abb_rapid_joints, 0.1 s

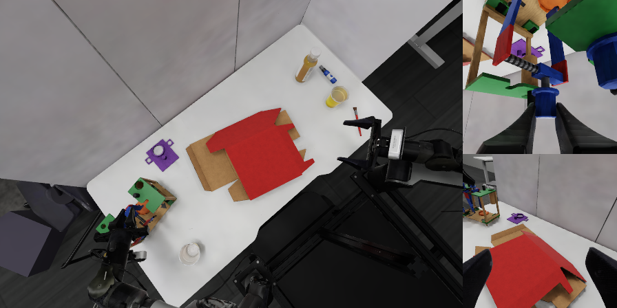R joints 34 34 -27 18 13 -25, 207 -162 314, 77 60 -24, 62 -78 6, 100. L joints 38 108 -87 -55 63 -87, 440 465 224, 67 -37 -64, 51 86 3, 20. Camera 280 197 948, 15 -13 -98, -62 -78 1
T_ROB_R: MoveAbsJ [33.9,34.1,-26.7,18.2,12.6,-24.7], vmax, fine, tool0;
T_ROB_R: g_MoveTo 99.6;
T_ROB_L: MoveAbsJ [37.8,108.2,-87.4,-54.7,63.2,-87.1], vmax, fine, tool0;
T_ROB_L: g_MoveTo 19.5;

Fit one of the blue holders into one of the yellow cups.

T_ROB_R: MoveAbsJ [40.8,44.0,-28.1,18.1,-0.7,-26.3], vmax, fine, tool0;
T_ROB_L: MoveAbsJ [37.6,105.1,-92.8,-52.7,66.0,-90.3], vmax, fine, tool0;
T_ROB_L: g_MoveTo 0.0;
